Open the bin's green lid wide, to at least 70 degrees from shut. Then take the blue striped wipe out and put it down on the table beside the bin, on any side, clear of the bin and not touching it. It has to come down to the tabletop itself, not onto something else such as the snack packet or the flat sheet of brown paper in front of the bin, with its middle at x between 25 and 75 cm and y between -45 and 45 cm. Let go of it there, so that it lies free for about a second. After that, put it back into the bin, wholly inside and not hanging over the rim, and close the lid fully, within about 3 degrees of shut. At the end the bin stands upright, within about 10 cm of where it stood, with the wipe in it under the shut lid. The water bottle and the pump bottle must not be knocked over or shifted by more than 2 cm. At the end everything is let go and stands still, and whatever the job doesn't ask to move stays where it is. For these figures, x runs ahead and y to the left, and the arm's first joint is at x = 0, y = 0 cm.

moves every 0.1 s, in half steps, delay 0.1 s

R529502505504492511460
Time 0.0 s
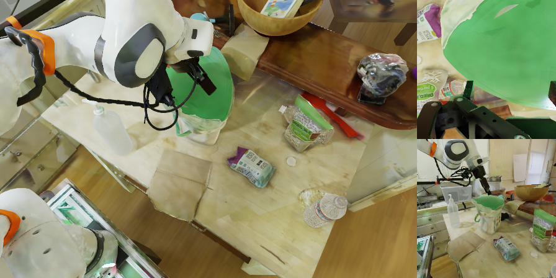C563 R496644367533592519444503583085e403564262

R557502511505482522460
R563502512505482522460
R581500521505478527460
R584502529504474533460
R569498531504476529460
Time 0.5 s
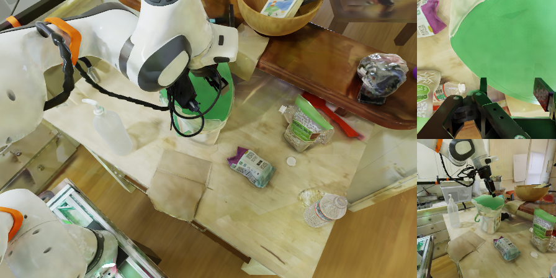C563 R505646367519595526437492577047e410564266

R579498533505474531460
R585498536507472532462
R571496532505476527471
R579502533506472529479
R579508533506470534488
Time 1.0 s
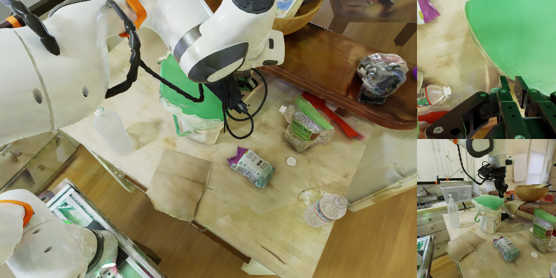C563 R517647370498595531430477567002e425566278

R578522532508466539500
R578534531510464540500
R566550529512464541500
R552560529512464541500
R535564528511464538500
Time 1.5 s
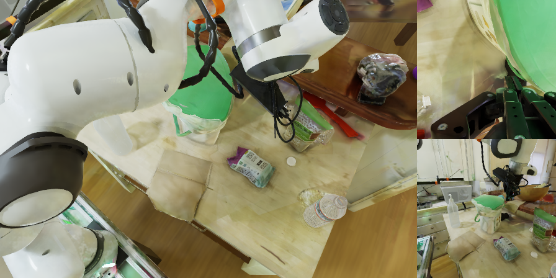C563 R526654372468589533427455551000e444575291

R525560527510468536500
R518548526510472529500
R517526521508480520500
R516516517507484517500
R511506514508486515500
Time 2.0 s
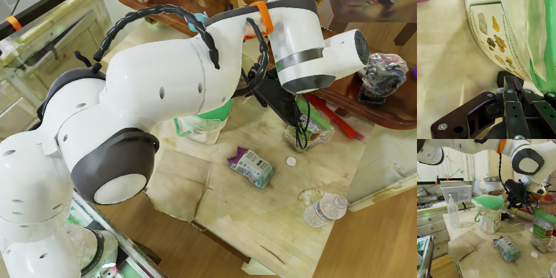C563 R528666374449581529429441539000e459588299

R510504511508486515500
R511506510507488512500
R511508510507490512500
R509508509507490512500
R509508509507490512500
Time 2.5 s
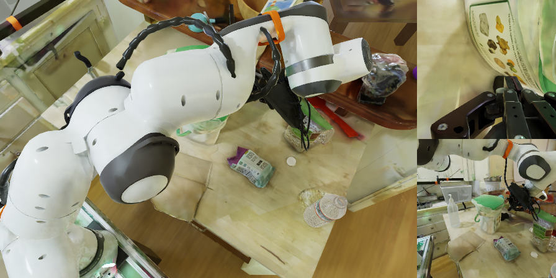C563 R528670375442576528432435534000e465595301

R509506509506490510500
R510500507506492507500
R508492506506496505500
R508488506505496504500
R506484505505498504500
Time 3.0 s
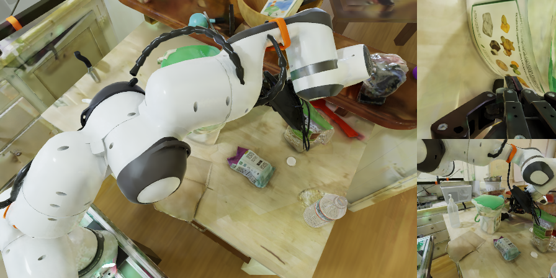C563 R528672376438574526433433531000e469600302

R505484504505498503500
R507488503
R504494502
hold
hold
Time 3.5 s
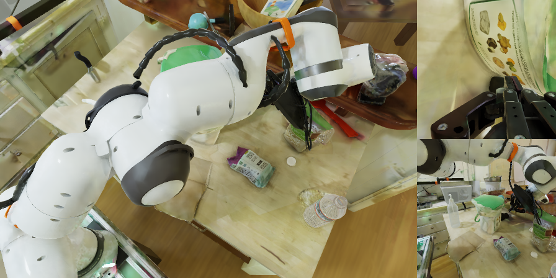C563 R529670376437573528434431529000e470601301

hold
hold
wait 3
R481504502
R463510507500498500500
R447514510500496500500
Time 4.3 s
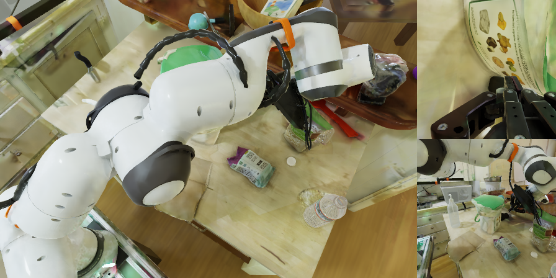C563 R528671377437572527434431529000e469601302

R434518513
R442502510
R454488504499500497500
R473464496
R488450492
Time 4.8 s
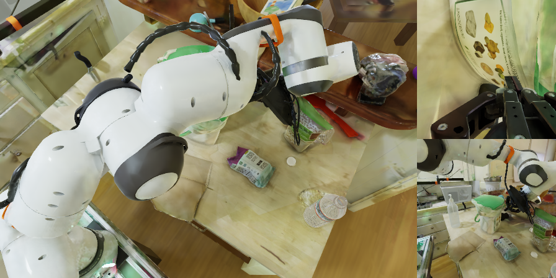C563 R520671380434571525434430526000e466598302

R494430490
R494412490
R487390490
R482376491
R466362493
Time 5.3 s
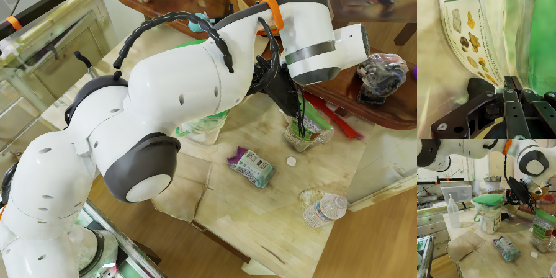C563 R520656379436572526432431525000e464593300

R453356496496504500500
R436356496495502497500
R425358495494500495500
R416374495491492482500
R411390495485486471500
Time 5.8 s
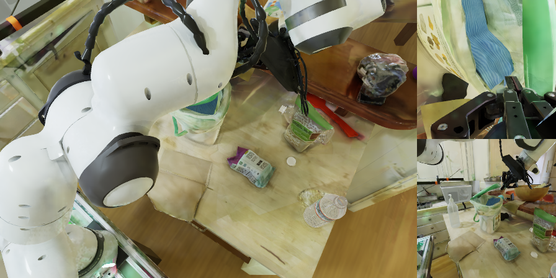C563 R511630379437574525430433523000e457586297

R404408497482480463500
R395416497480478457500
R390428494483476456500
R388438489485478457500
R391452486488480459500
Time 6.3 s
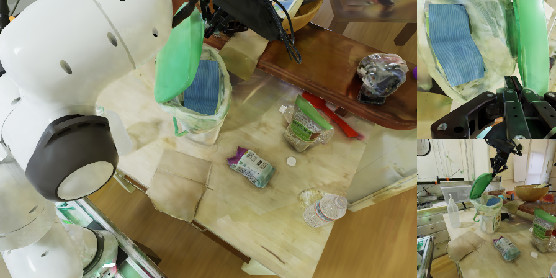C563 R493612381455589509412454514000e443576295

R400466486490482460500
R420482486494486466500
R428496488497488470500
R434504489499490471500
R434508489499490471500
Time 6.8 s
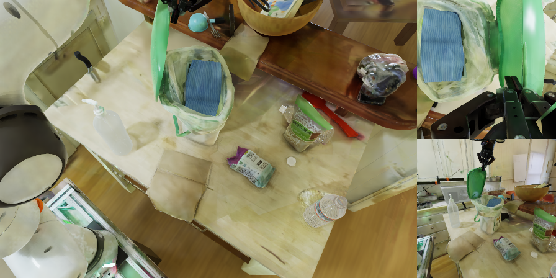C563 R477605381471596501404471503000e429569290

R430508489499488469500
R419512488501492470500
R411516487501496470500
R417518483501500474500
R476520480501504479500
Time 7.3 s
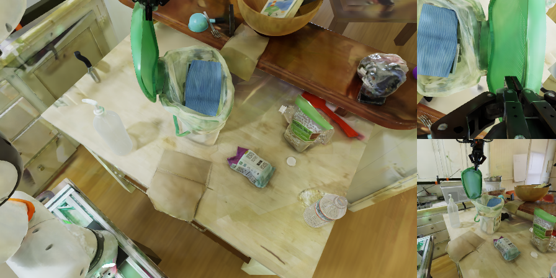C563 R461604381485599499401485495000e419566283

R537522478501506483500
R564522482502508487500
R586522486502508492500
R598520489502506492500
R588516496502502492500
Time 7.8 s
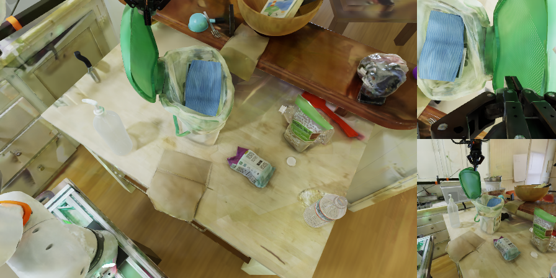C563 R468606378490599499401490499000e417565280

R592518497502502492500
R589518500502502492500
R586518501502504490500
R577520501502504490500
R564522500502504490500
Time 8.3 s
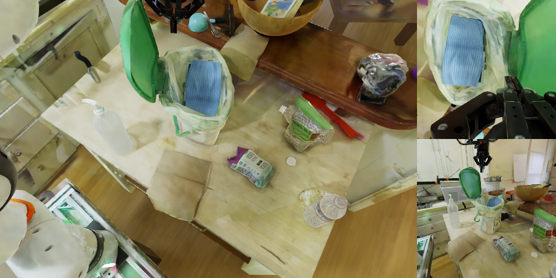C563 R481609376491600499400491502000e421566282

R554520499501504489500
R546520497501502489500
R538518498500502491500
R537518497502502492500
R535518497502502492500
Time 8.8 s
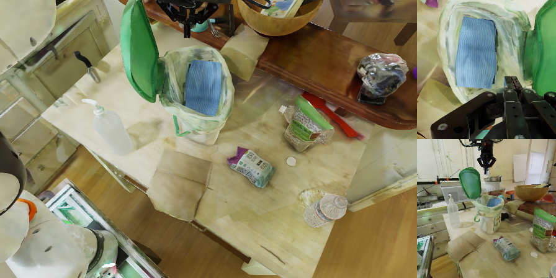C563 R487612376492600499400492504000e423566283

R535518497502502492500
R534518494500502491500
R529516496500500491500
R522514495502500492500
R519512498502498492500
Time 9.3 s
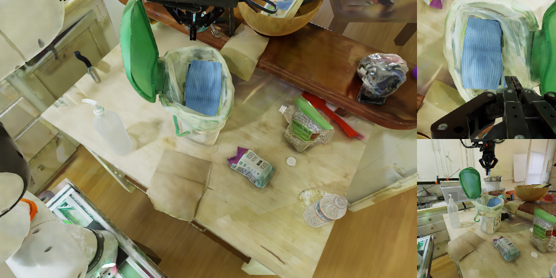C563 R490613376493600499400493506000e423567284

R517510497502498492500
R515510496502498492500
R515510496502500492500
R510510494
R503506493
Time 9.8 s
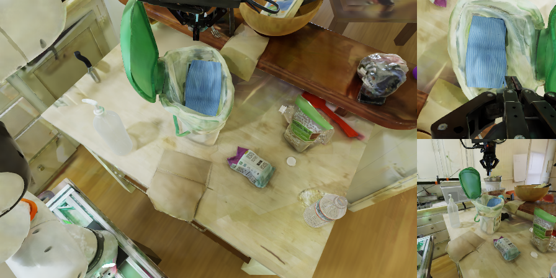C563 R492614377496600500400496506000e423567284

R499500493
R496496494
R497496496
hold
hold
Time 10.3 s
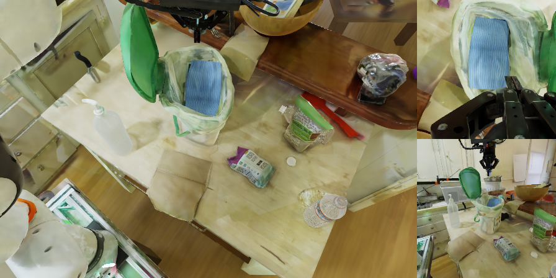C563 R492614375497600500400497506000e422566282

hold
hold
hold
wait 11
R504526500502502505540
R507556499504504511540
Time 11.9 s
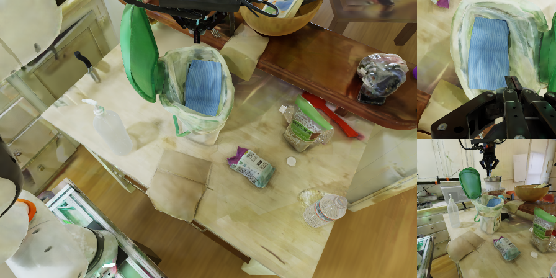C563 R492615375497600500400497506002e423566283

R510580498506506516540
R507600494508506520537
R503604493510508520529
R501602489510508520520
R496598489509508518512
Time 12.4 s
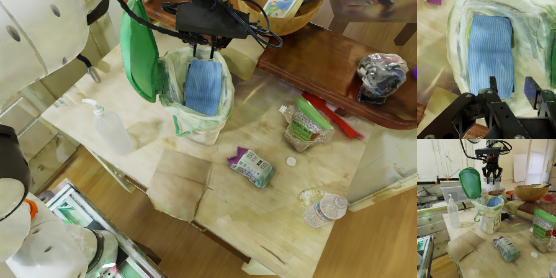C563 R496631376488599503401488509044e425567284

R492598489508506515500
R488596492508506515500
R481596493506504510500
R479598492506502507500
R477596493505502504500
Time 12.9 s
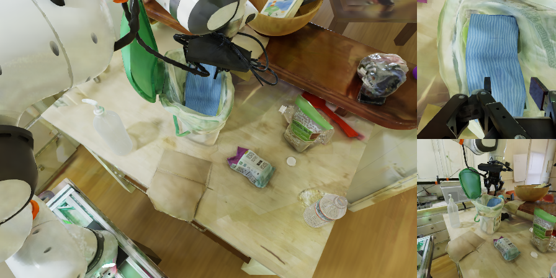C563 R496649375483598506402482511047e427567285

R472596493505502504500
R469596494505502504500
R469590496505502504500
R470568497505502504500
R472558498
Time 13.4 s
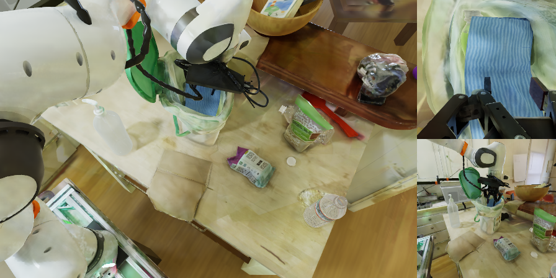C563 R494666375482598506402482511047e427568286

R474548499
R477544498
R479540499
R479536499
R480532499
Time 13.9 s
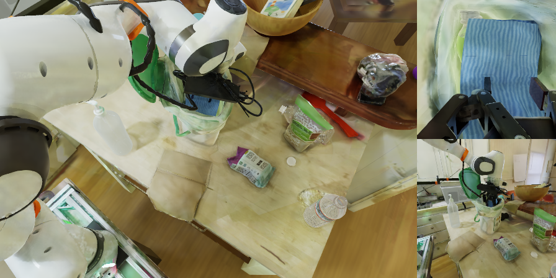C563 R493673375482598506402481511047e428568287

R483530499
R486528498
R486530496
R488528497
R489524495
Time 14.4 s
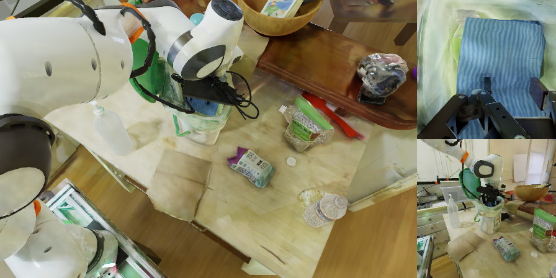C563 R492677375482598507402481511047e428568287

R491520496
R491516496
R491512496
R491512496
R491512496
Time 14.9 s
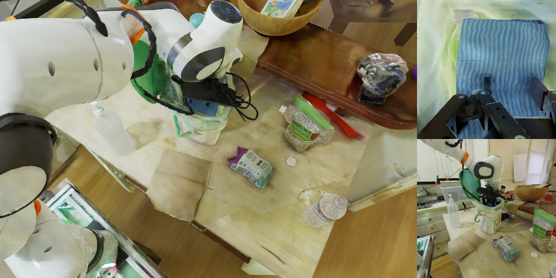C563 R491678375482598507402481511047e429569288

R492510494
R496508494
R497504492
R497502492
R497502492
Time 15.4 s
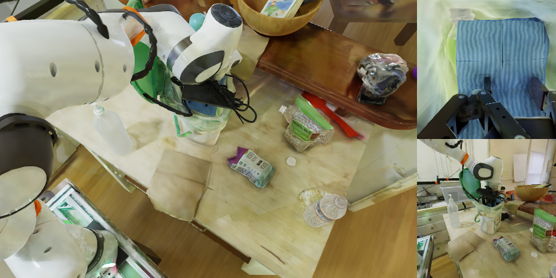C563 R491679376481598508403480512047e429569288

R497502492
R497502492
R497502492499500502460
R497502492499500502460
R497504492499500502460
R494506493497500501464
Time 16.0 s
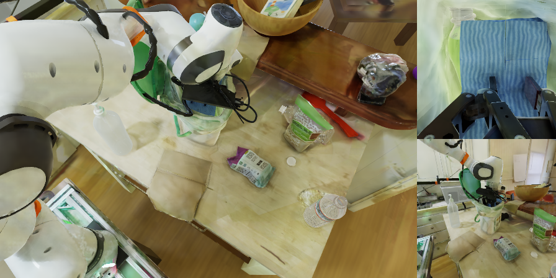C563 R491678375482598509403481512027e428568287

R493508492497500501472
R494510490496500503481
R496512489496500503486
R496510489496500503486
R496510489496500503486
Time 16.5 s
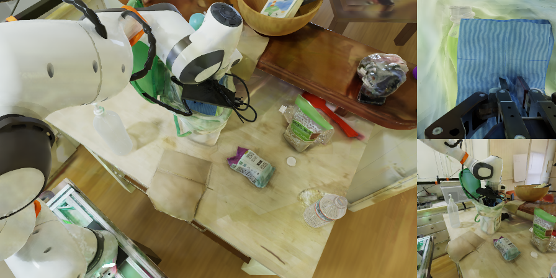C563 R491678376481598509403480512013e428568287

R496510489
R496510489
R496510489
R496510489
R496510489
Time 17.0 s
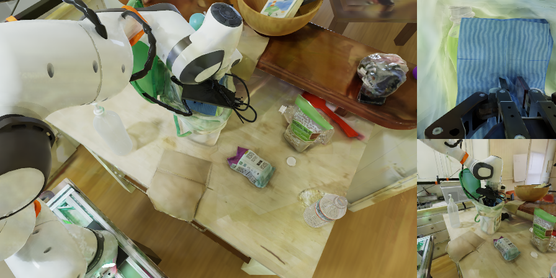C563 R491678376481598509403480512013e428568287

R496510489
R496510489
R496510489
R496510489
R496510489
R496510489
R496510489
R501464489
R505418489
R510372489
R513334491
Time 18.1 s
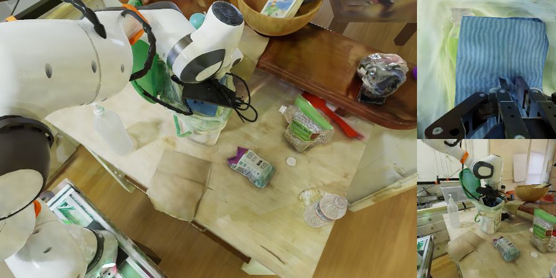C563 R492673375480598509403479512013e427568286

R512316493
R508360493
R509366491494500499490
R511372485492502498490
R517360479492502498490
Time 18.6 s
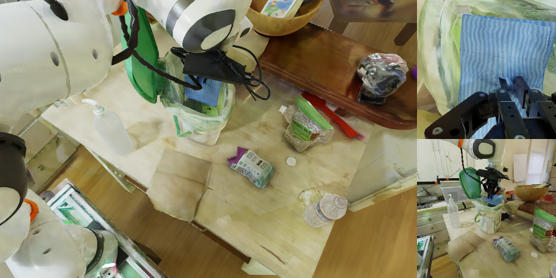C563 R493648375480597511403479509013e425566282

R523368466492510498490
R524382454491516500490
R521412450489530499490
R517436450487542498490
R512454451486550498490
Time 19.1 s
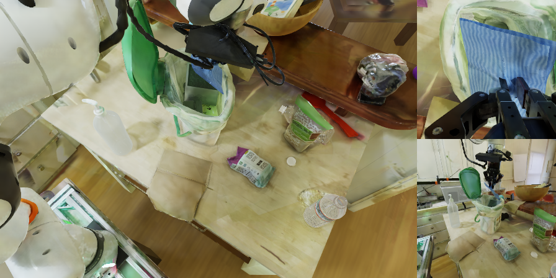C563 R498632370482598512404480520013e424566280

R509460449486552498490
R507466444485554499490
R505470438485556499490
R504476431487556498490
R503480428487556498490
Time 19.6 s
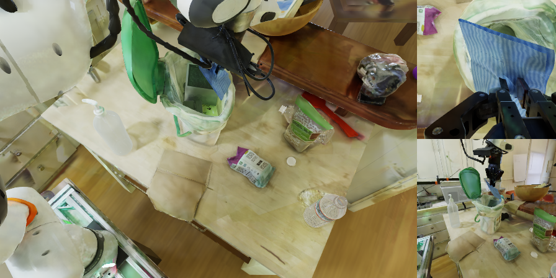C563 R503629364486598511415482550013e422565277

R504484427488556497490
R508486428488556497490
R509488429489556495490
R513488431489558495490
R512488433490558493490
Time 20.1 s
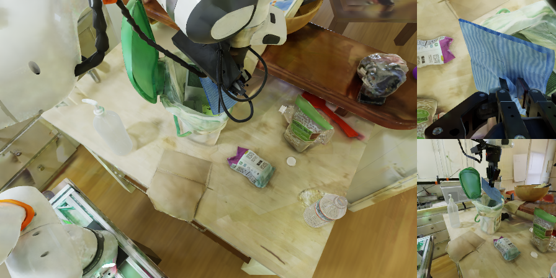C563 R505629352488599510436485575013e418564273

R514488434490558493490
R514488434490556493490
R514490434490556493490
R514490434490556493490
R513490435490558493490
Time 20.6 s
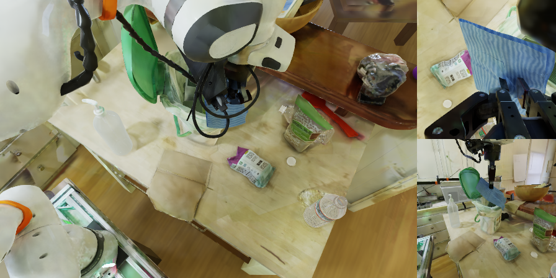C563 R509630342493599507464490593013e415564270

R512492437490558493490
R512492437490558493490
R511496439490558493490
R511498439490558493490
R510502443490556493490
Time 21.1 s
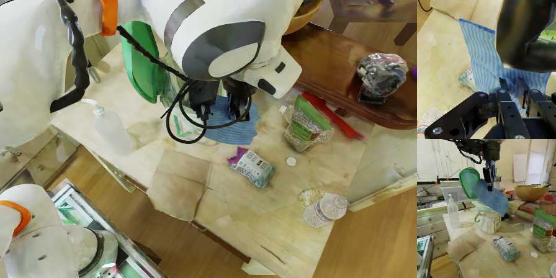C563 R513632332496600504497496600013e412564268

R511504445490556493490
R512518437492548494490
R516530428494540495490
R512522442495526496490
R511534443495516496490
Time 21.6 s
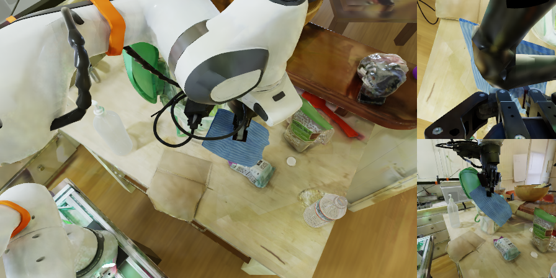C563 R516638323498600501522499598013e411564267

R511542445496510494490
R510552443496508494490
R510562441497506496490
R510566443
R511570443
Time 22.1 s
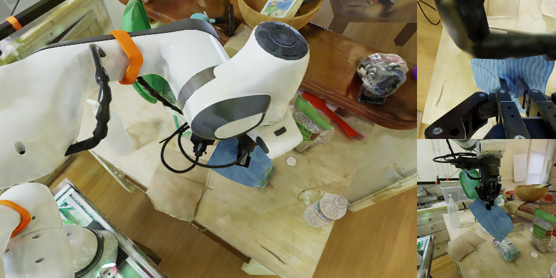C563 R519650314498600501527500596013e411564266

R507548457
R511550459
R513554459
R517566455
R516550461
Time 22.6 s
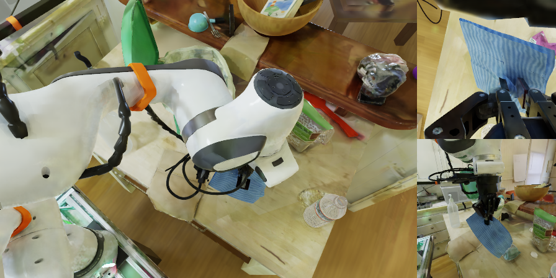C563 R521663307499600501527499596013e413564266

R516554461
R519558460
R521568455
R518550462
R516556466
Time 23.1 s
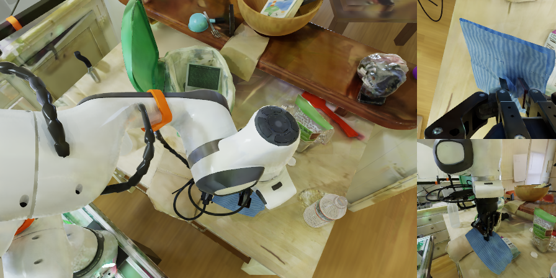C563 R523676300499600501527499596013e417564267

R516562470
R516568472
R514580476
R513580482
R512574488
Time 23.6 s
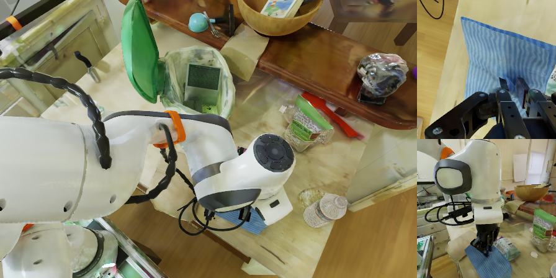C563 R524690296499600501527500596013e424565269

R510548494
R510538498
R511528501
R510526502
R508524502
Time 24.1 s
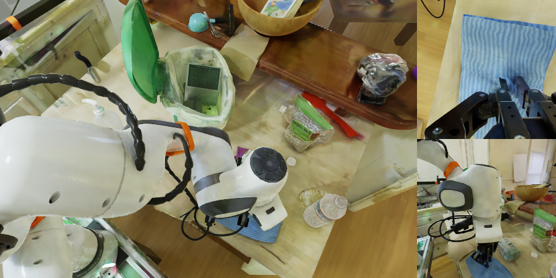C563 R524700295499600500527501596013e430566272

R508520502
R508516502
R508514502
R508512502
R508512502
